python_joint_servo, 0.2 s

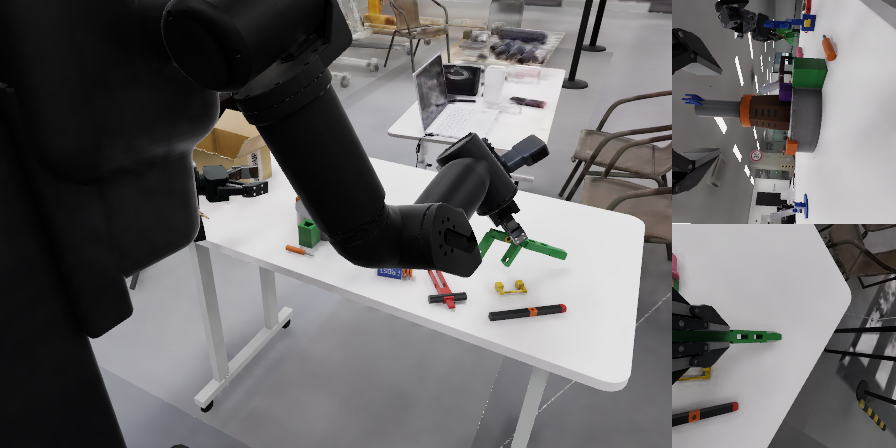R joints -20 -19 5 -82 -67 38 -67, 539 -376 96, 43 -42 -80, -70 -71 0, 12. L joints 119 131 42 -92 -135 60 -45, 375 137 143, 82 -57 -8, 56 82 -4, 79. Camera -345 -555 631, 70 48 -52, 56 -83 -1
right.servo_j([-0.352, -0.330, 0.083, -1.423, -1.178, 0.660, -1.163])
right.gripper.move(0.012)
left.servo_j([2.074, 2.280, 0.729, -1.604, -2.361, 1.049, -0.781])
left.gripper.move(0.079)

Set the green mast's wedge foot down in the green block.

right.servo_j([-0.331, -0.339, 0.109, -1.493, -1.169, 0.662, -1.147])
right.gripper.move(0.000)
